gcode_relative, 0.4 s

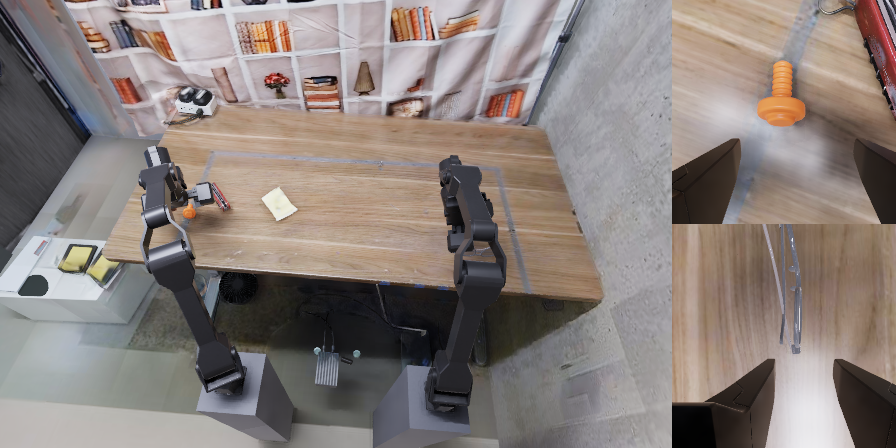R 404 -323 116, 2 -39 -92, -100 4 -4, 30. L 456 478 89, 37 15 -92, 35 -94 -1, 59. Camera -168 -2 945, 57 3 -82, 7 -100 1

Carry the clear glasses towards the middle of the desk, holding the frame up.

T1 G91 G1 X2.2 Y-14.0 Z-29.0 A-0.7 B1.2 C-2.7 S30.0
T2 G91 G1 X-14.1 Y-85.3 Z40.5 A-10.9 B-4.8 C10.7 S66.6
